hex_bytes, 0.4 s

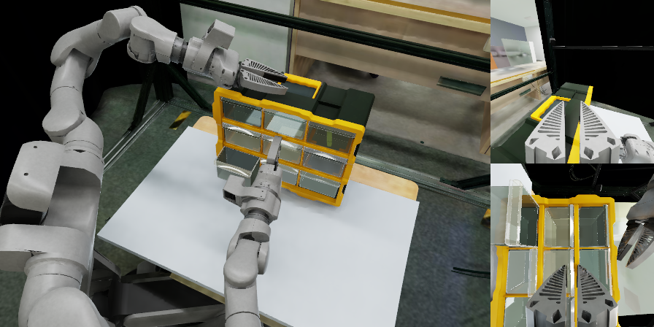R 85 700 702, 25 0 97, 0 -100 0, 25. L 86 539 752, 94 33 -6, -6 0 -100, 36. Camera 897, 0 74 67, 100 0 0

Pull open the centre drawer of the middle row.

8027FE7FE8158037EDFFF800800800800800800AFA
